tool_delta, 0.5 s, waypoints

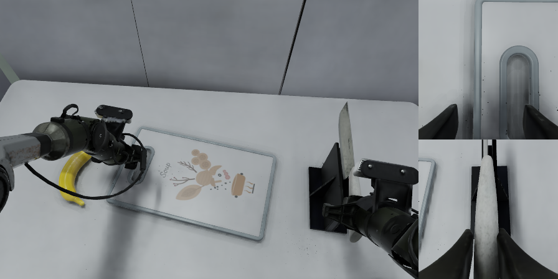R 254 540 237, 7 80 60, 99 3 -16, 18. L -198 662 412, 9 94 34, 97 0 -24, 55. Camera 710, 0 82 58, 100 0 0

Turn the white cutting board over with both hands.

R492500511497496498482 L496500509501499500501
